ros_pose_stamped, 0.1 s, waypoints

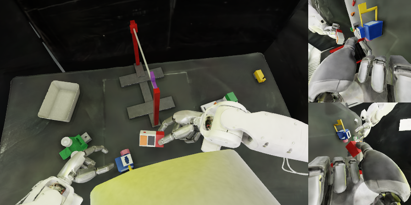R 326 -16 170, -37 81 -44, -62 13 77, 25, tips -48 -79 197, -46 -113 198, -27 -77 97, -7 -79 92, 11 -86 81. L 306 173 85, 4 -85 -53, 81 34 -48, 56, tips -55 61 198, -54 128 198, -27 78 98, -5 80 94, 13 86 84. Camera 171 32 800, 41 -7 -91, -17 -99 0
right_pose: {position: {x: 0.3257, y: -0.0161, z: 0.1704}, orientation: {x: -0.395, y: 0.753, z: 0.526, w: 0.027}}
right_gripper: {position: 0.0252}
right_thumb: {thumb_x: -0.0484, thumb_y: -0.0791, thumb_z: 0.1974}
right_index: {index_x: -0.0460, index_y: -0.1130, index_z: 0.1977}
right_middle: {middle_x: -0.0272, middle_y: -0.0769, middle_z: 0.0966}
right_ring: {ring_x: -0.0074, ring_y: -0.0792, ring_z: 0.0916}
right_little: {little_x: 0.0113, little_y: -0.0863, little_z: 0.0815}
left_pose: {position: {x: 0.3065, y: 0.1731, z: 0.0848}, orientation: {x: 0.390, y: 0.782, z: -0.424, w: 0.238}}
left_gripper: {position: 0.0563}
left_thumb: {thumb_x: -0.0546, thumb_y: 0.0609, thumb_z: 0.1978}
left_index: {index_x: -0.0540, index_y: 0.1276, index_z: 0.1979}
left_middle: {middle_x: -0.0266, middle_y: 0.0779, middle_z: 0.0985}
left_ring: {ring_x: -0.0055, ring_y: 0.0795, ring_z: 0.0936}
left_little: {little_x: 0.0125, little_y: 0.0855, little_z: 0.0841}

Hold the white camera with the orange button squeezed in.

right_pose: {position: {x: 0.3272, y: -0.0141, z: 0.1767}, orientation: {x: -0.359, y: 0.768, z: 0.530, w: 0.019}}
right_gripper: {position: 0.0000}
left_pose: {position: {x: 0.3127, y: 0.1721, z: 0.0877}, orientation: {x: 0.356, y: 0.786, z: -0.451, w: 0.229}}
left_gripper: {position: 0.0584}
left_thumb: {thumb_x: -0.0544, thumb_y: 0.0611, thumb_z: 0.1978}
left_index: {index_x: -0.0539, index_y: 0.1273, index_z: 0.1979}
